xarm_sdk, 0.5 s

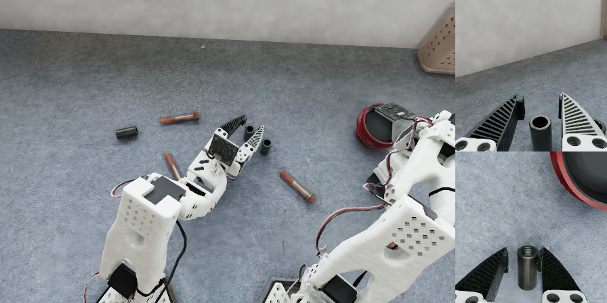R 190 -273 27, -10 7 -99, 37 -92 -10, 17. L 268 -48 51, 87 -50 -6, -50 -86 -6, 26. Camera 42 -2 451, 41 -1 -91, 3 -100 2
right.set_servo_cartesian([189.8, -273.3, 27.3, -174.3, 3.8, 22.3])
right.set_gripper_position(129)
left.set_servo_cartesian([268.0, -47.7, 51.5, -135.6, -85.4, -74.3])
left.set_gripper_position(193)

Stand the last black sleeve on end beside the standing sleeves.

right.set_servo_cartesian([209.0, -215.6, 55.7, -189.9, -8.2, 22.4])
right.set_gripper_position(0)
left.set_servo_cartesian([273.6, -11.9, 86.3, -208.7, -74.4, 5.3])
left.set_gripper_position(195)
